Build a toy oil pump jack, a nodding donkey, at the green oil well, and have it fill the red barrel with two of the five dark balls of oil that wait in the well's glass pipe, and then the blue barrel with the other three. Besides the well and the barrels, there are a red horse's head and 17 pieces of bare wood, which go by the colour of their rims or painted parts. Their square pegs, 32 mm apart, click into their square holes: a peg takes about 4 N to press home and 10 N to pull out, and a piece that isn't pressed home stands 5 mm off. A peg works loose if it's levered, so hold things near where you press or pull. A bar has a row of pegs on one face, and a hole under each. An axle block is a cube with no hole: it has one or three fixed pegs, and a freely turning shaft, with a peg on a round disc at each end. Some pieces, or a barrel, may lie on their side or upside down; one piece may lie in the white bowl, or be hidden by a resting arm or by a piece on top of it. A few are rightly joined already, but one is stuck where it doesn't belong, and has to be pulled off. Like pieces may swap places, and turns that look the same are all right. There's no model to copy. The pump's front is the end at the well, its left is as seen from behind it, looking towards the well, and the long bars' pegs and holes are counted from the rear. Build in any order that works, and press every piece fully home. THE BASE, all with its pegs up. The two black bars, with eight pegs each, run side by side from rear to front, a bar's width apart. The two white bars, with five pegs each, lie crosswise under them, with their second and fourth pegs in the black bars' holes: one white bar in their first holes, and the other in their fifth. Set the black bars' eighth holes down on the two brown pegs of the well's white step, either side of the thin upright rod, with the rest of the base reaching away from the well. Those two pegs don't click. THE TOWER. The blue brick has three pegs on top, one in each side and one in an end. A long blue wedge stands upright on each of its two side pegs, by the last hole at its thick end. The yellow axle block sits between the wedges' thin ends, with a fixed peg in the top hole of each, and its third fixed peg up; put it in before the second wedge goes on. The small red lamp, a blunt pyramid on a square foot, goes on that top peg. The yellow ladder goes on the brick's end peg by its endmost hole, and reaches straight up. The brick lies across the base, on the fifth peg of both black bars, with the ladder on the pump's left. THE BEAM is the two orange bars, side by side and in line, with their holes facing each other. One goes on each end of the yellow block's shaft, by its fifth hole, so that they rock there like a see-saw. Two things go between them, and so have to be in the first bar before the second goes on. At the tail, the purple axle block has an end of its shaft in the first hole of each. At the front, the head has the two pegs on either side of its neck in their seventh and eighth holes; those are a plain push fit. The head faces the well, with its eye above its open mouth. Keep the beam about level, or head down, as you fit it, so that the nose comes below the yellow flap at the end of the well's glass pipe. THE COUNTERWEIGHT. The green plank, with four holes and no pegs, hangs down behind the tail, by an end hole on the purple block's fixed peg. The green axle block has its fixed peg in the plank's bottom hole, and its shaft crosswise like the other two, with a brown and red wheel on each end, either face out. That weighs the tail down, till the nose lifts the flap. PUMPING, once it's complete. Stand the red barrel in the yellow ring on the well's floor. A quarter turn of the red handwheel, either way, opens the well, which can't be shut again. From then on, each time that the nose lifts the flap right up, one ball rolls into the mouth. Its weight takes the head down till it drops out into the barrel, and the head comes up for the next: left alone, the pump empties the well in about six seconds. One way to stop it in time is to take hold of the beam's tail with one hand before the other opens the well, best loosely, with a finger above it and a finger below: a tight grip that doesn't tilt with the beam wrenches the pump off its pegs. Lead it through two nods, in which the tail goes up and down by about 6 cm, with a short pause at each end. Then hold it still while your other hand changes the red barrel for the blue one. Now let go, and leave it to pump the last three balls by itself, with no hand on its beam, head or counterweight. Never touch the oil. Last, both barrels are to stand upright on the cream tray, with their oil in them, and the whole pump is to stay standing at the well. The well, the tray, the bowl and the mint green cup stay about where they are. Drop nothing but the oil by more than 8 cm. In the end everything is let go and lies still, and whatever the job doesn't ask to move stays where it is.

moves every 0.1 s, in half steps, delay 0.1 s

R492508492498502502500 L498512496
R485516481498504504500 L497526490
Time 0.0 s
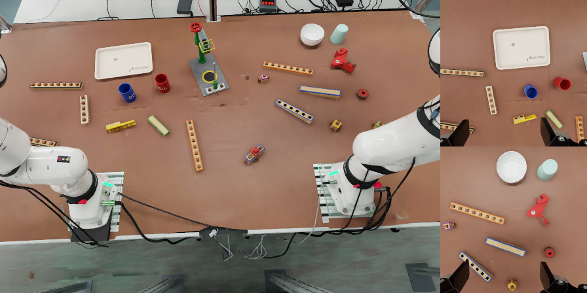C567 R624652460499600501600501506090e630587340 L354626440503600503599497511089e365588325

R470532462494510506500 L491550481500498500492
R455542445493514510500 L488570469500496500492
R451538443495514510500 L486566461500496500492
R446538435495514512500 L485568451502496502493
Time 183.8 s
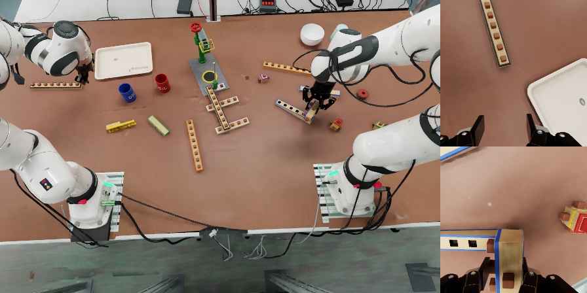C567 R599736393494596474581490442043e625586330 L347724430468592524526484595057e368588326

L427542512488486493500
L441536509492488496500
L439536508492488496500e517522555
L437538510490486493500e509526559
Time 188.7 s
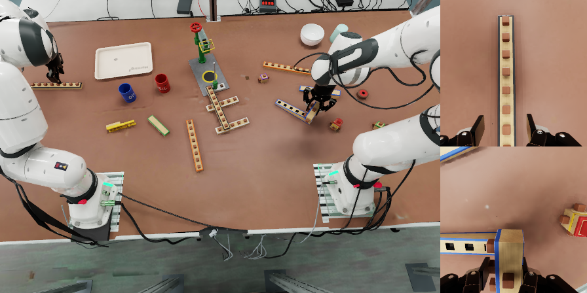C567 R600738392494597476581491442043e625586330 L302740440474596499499500600057e367606358

R492524502
R492524502
R492524502
R492524502
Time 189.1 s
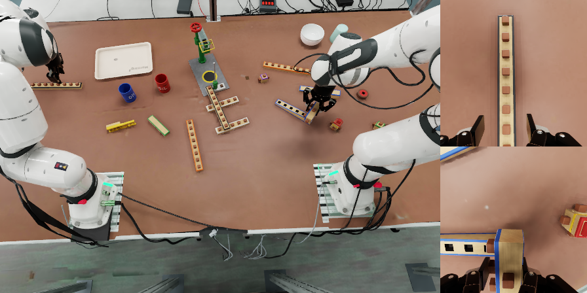C567 R600739392494597476581491442043e625586332 L303740440474596499499501600057e367606358

R492518504
R494512506
R494506506
R496502506
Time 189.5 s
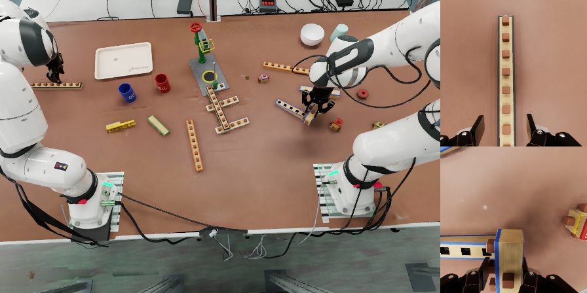C567 R600742392494597475581490442043e624587335 L302740440474596499499501600057e367606358

R496500506
R498502504
R498502504
R498504504
R498506504
R498506504
R498508504
R498508504
R498510504
R498512502
R498512502
R498510500
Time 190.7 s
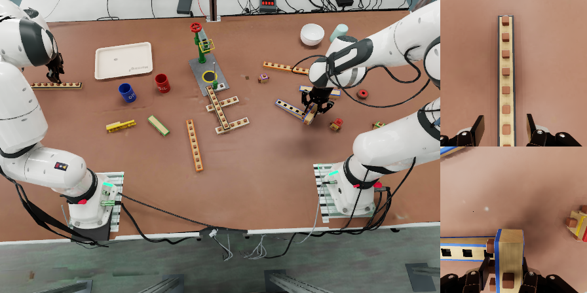C567 R599743392494597475581490442043e624587336 L302740440474596499499501600057e367606358

R498506502
hold
hold
hold
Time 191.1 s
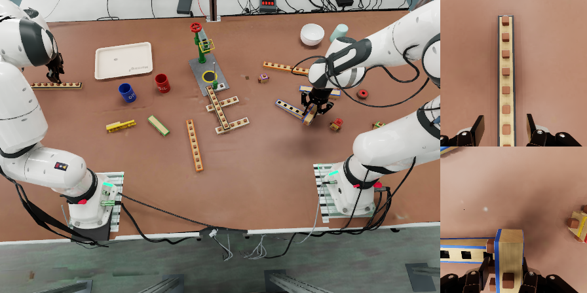C567 R599744392494597475581490442043e624587338 L302740440474596499499501600057e367606358

R500502502
R500506500
R500508500
R500508500
R502510500
R502514500
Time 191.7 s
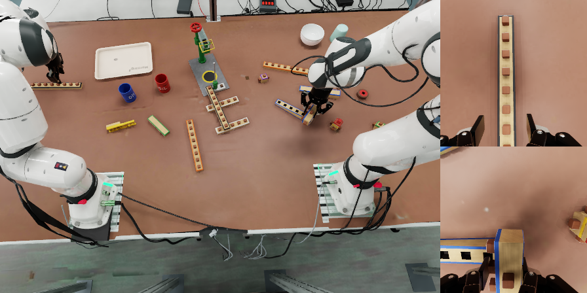C567 R599744393494596474581490442043e624587339 L302740440474596499499501600057e367606358

R502516500
R502518498
R502520498
R504522498
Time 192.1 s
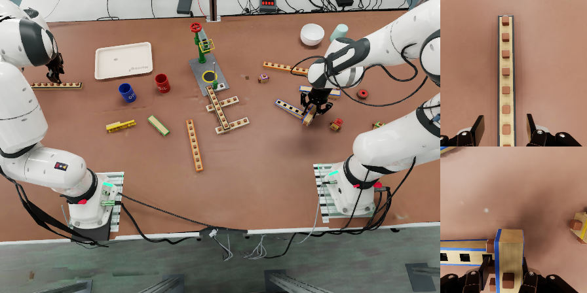C567 R599745393494596474581490443043e624588340 L302740440474596499499501600057e367606358

R504526498
R504530498
R504534498
R504538496
R504540496
R504540496
R504540496
R504540496
R504540496
R504540496
R504532498
R504524498
R502514498
R502506498
R502502498
R502498500
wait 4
R502498500500500500514
R502498500500500500511
R502498500500500500511
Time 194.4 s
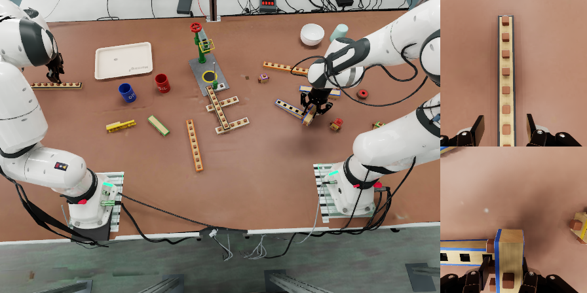C567 R599745393494596474581490443045e624588340 L302740440474596499499501600057e367606358

R502498498500500500507
hold
hold
hold
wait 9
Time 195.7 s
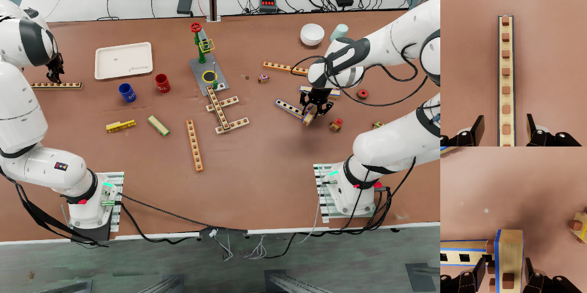C567 R599745393493596474581490443054e624588340 L302740440474596499499501600057e367606358

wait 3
R500490502
R500482506 L500500498
R501462512 L500498498502500498500
R503442518
R511422525502500502500
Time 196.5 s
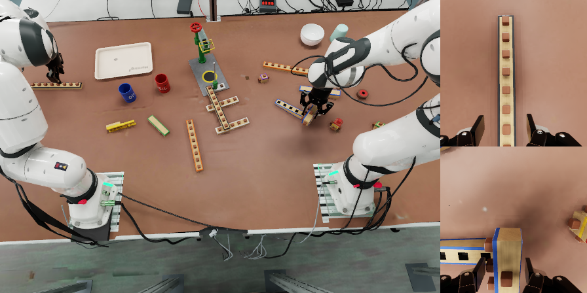C567 R599744392493596473581489443054e624587339 L303740440474596499499501600057e367606358

R519412525500500504500
R541412518495504510500
R561418512489506515500
R556440507491506516500
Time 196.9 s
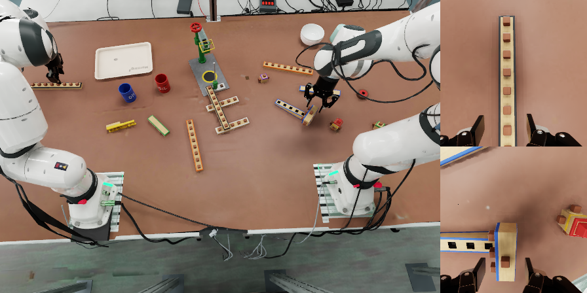C567 R602733394491595470581490443054e626586331 L302740440474596499498501600057e367606358

R562458504487508519500 L504498502
R564470498483508525500 L504498500
R562474496481508525500 L506498500
R568490500478510529500 L506498500
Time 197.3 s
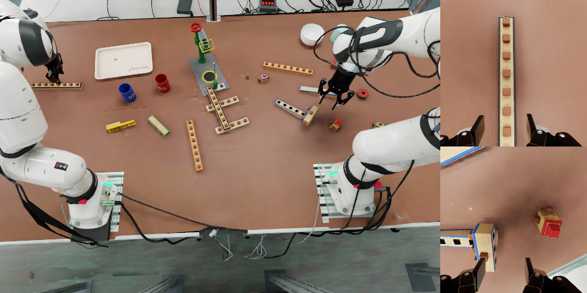C567 R614727393482591463581493442054e629585328 L302740440473596500498500600057e367606358

R572508504476512529500 L504498500
R568524506476512529500 L504496498
R560540509476510527500 L502496498
R549546513479508523500 L502496498
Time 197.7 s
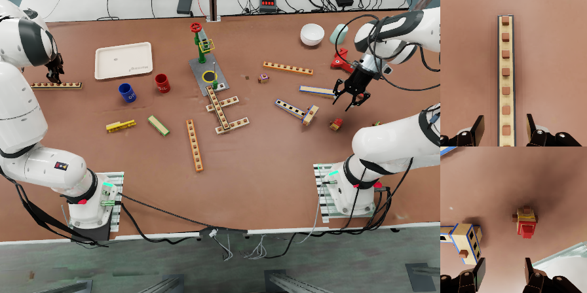C567 R626725390469584456579497439054e633586333 L302740440474597500499500600057e367606358

R535544516481508519500
R525538519485506517500
R519530519487506515500
R513524519491506514500
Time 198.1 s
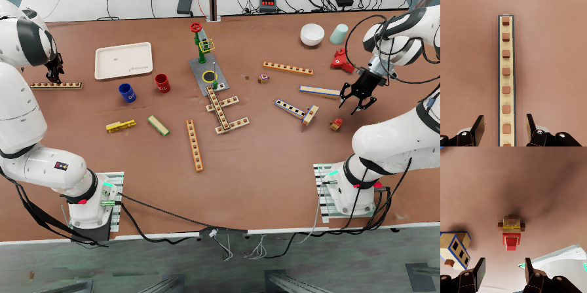C567 R633731389462577449578498438054e637589345 L303739440474597500499499600057e367605358

R509518519493506512500
R507516518493506510500
R505516518493508510500
R507518516493508510500
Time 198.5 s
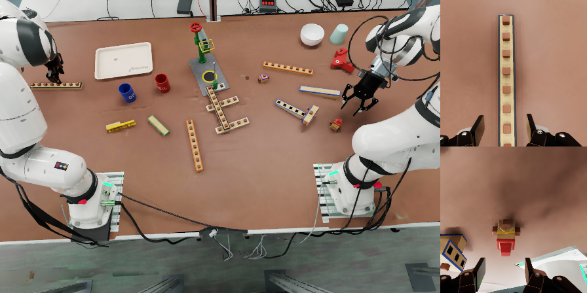C567 R636733389459574447578498437054e639591350 L303739440474597500499499600057e367605358

R507518516495506510500
R503516516495506510500
R499514518498506508500
R495512520498506506500
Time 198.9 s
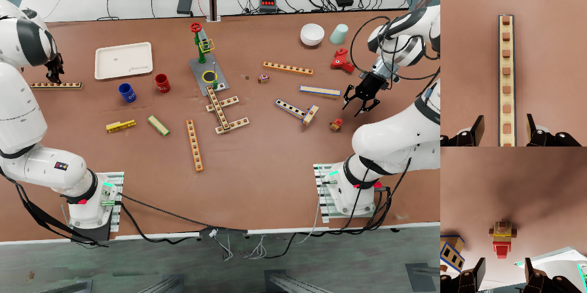C567 R638734388457572446578498437054e640592353 L303739440474597500499499600057e367605358

R493510520500506506500
R491508518500506506500
R491508518500506506500
R493508514
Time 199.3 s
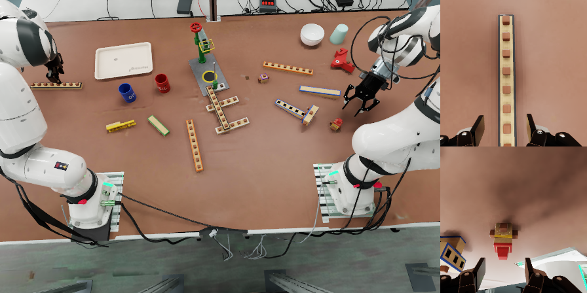C567 R638734389456572446577499436054e640593354 L303739440474597500499499600057e367605358

R497508510
R498506506
hold
hold
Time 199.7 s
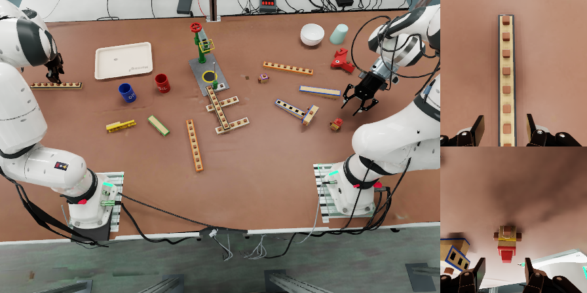C567 R638735391454571446576500435054e641594356 L303739440474597500499499600057e367605358

R498496500
R498496500
R498496498
R498496498
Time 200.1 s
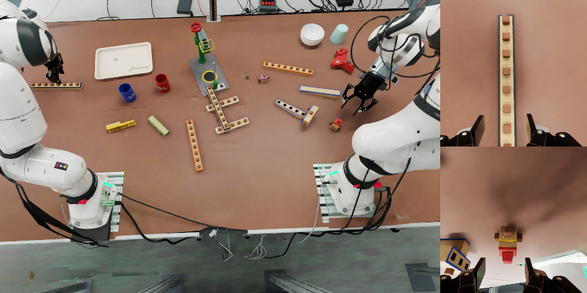C567 R637736391454570446576500435054e641595357 L303739440474597500499499600057e366605358

R500496498
R500496498
R500496498
R500496498
R500496498 L496508500
R500496498 L496514500
R500496498 L490528501
R500496498 L488544501
R500496498 L484556503
R498496496 L482558507
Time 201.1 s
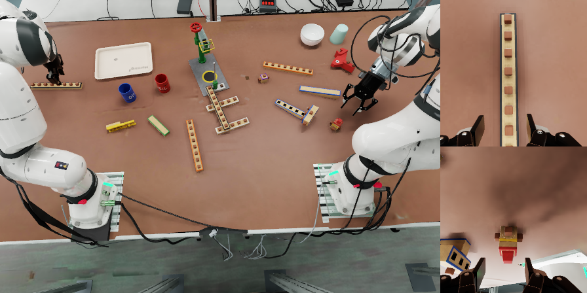C567 R637735391453571446576501435054e641594357 L302741439475597499499500600057e366606359

R498498496 L483554511
R498500496 L485546513
R500502496 L487538517
L487532519
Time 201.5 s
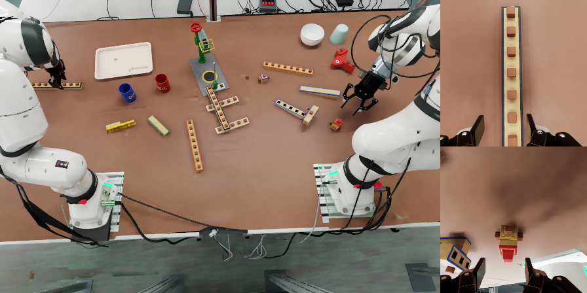C567 R637735391453571447576501435054e641594356 L301748437475597499498501600057e365609362

L487528519
L487526517
L487526517
L487524515
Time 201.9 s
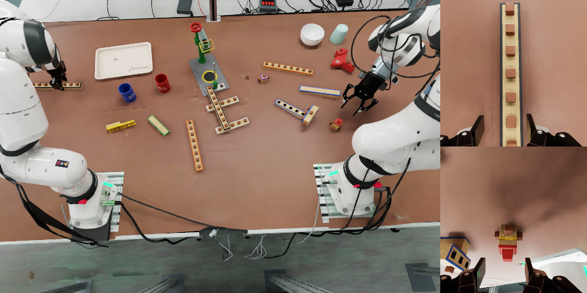C567 R637735390453570446576501435054e641594356 L300750438475597499498501600057e364611363

L489522515
L491518516
L491516518
L493514518
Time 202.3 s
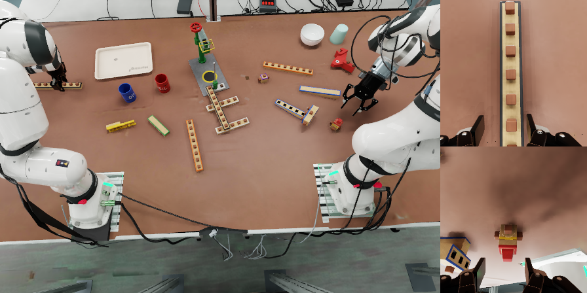C567 R637735390453570446576501435054e641594356 L300752438475597499498501600057e364612364

L493512516
L493512514
L494510508
L496506506
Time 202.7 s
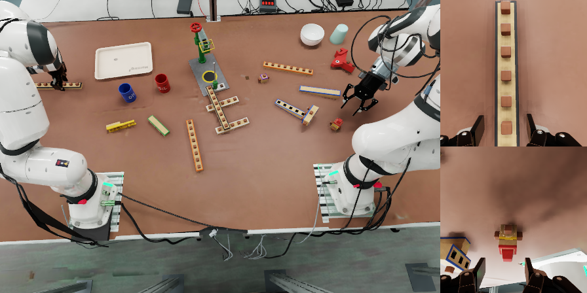C567 R637735390453570446576500435054e641594356 L299753439475597500499500600057e364613365

hold
hold
L502496498
L502496496
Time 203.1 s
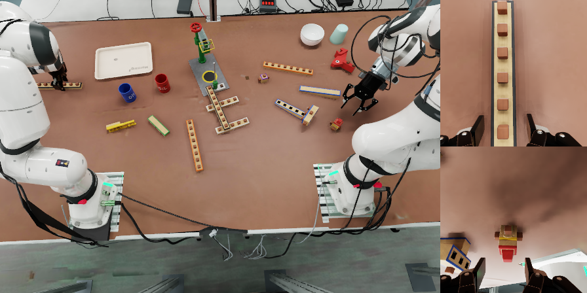C567 R637735391453571447576500435054e641594356 L298754440474597500499500600057e364614366

L502496496
L502496496
L502496496
L502496496
L502496496
L502496496
L502496496500500500460
L502496496500500500460
L502496496500500500460
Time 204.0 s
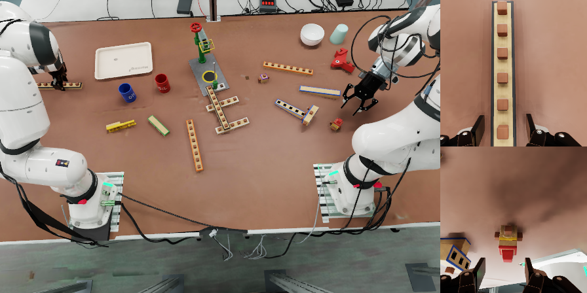C567 R637735391454571447576500435054e641594356 L298754440474597500499500600048e364614366

L502496496500500500460
L502496496500500500468
L502496496500500500468
L502496496500500500468
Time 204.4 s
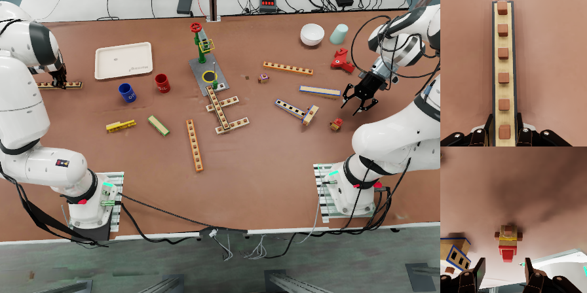C567 R637735391454571447576500435054e641594356 L298754440474597500499500600032e364614366

L502496496
L502496498
L502498498
hold
hold
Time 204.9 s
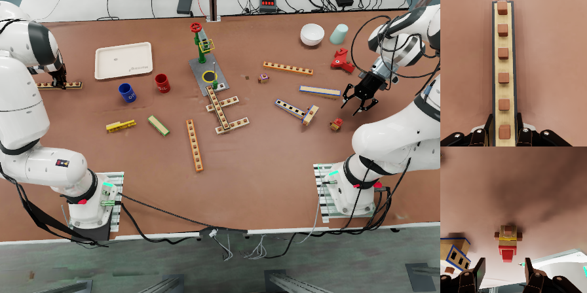C567 R637735391454571447576500435054e641594356 L298754440474597500499500600032e364614366

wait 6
L498492500
L498486500
L500468500
L502450500
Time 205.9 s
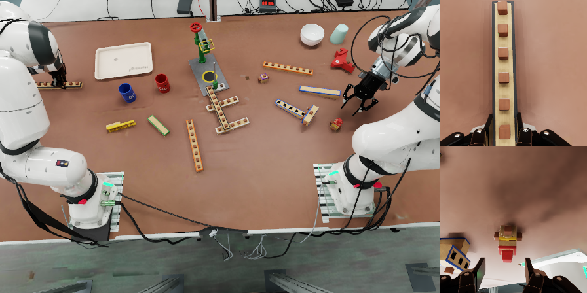C567 R637735391454571447576500435054e641594356 L298753440474597500499499600032e364613365

L504428496
L506410492
L505388490
L505374488
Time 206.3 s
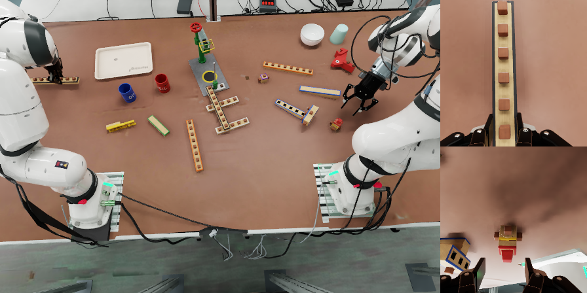C567 R637735391454571447576500435054e641594356 L298744441474596502499498600032e365609361

L503362486
L505358486
L503356488
L503356490
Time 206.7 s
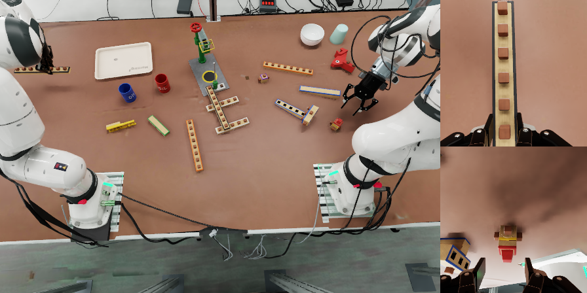C567 R637735391454571447576500435054e641594356 L299724441475597502501498600032e365600351

L500354494
L496352498498496504490
L494350502498496504490
L492348502498494506490
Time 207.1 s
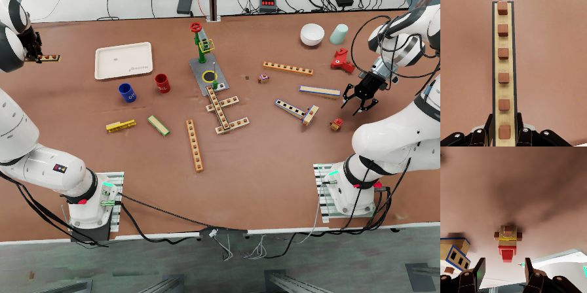C567 R637735391454571447576500435054e641594356 L300704439477597502501498600032e364594340

L490346501498494506490
L490346503498494506490
L490354503498494508490
L490360503498494508490
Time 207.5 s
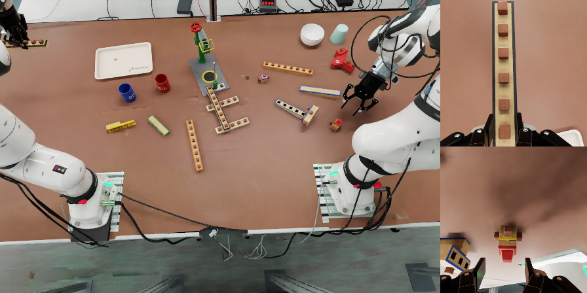C567 R637735391454571447576500435054e641594356 L300683439478598502501498600032e362590332

L490388505497494510490
L490412505497494510490
L488444505495494510490
L490466503496494508490
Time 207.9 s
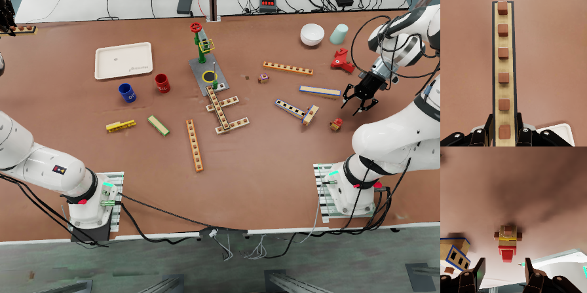C567 R637735391454571447576500435054e641594356 L300669439478598503501497600032e362589328

L490478503496496508490
L490482503495496510490
L490482505495496510490
L490482505495496510490
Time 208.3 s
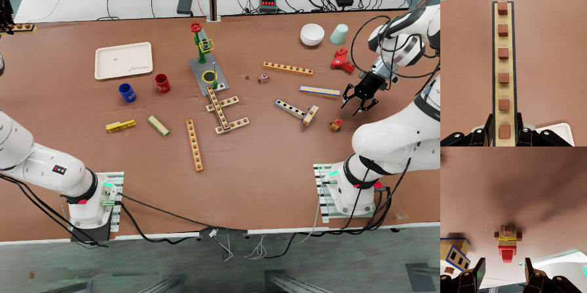C567 R637735391454571447576500435054e641594356 L300667439478597502501498600032e362589328

L490484507498494508490
L492488508498496506490
L492496508
L494502506
